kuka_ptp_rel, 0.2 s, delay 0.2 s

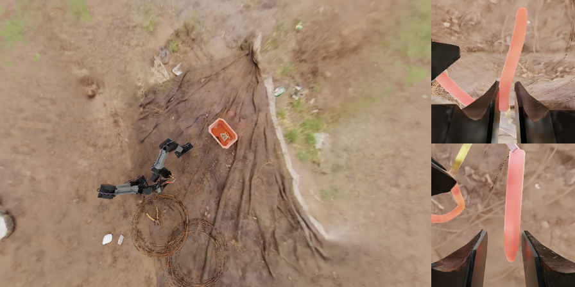R joints 46 84 21 37 -24 6, 189 -7 181, 28 88 -39, 88 -40 -26, 31. L joints -68 89 63 -58 -6 97, 160 59 211, 15 -7 -99, -26 96 -10, 12. Camera 384 466 1497, -16 12 -98, 61 79 0

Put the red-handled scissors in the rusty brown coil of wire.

R: PTP_REL {A1 -0.27, A2 0.15, A3 -0.01, A4 0.23, A5 -0.53, A6 -0.02}
R: GRIP(30.8)
L: GRIP(0.0)
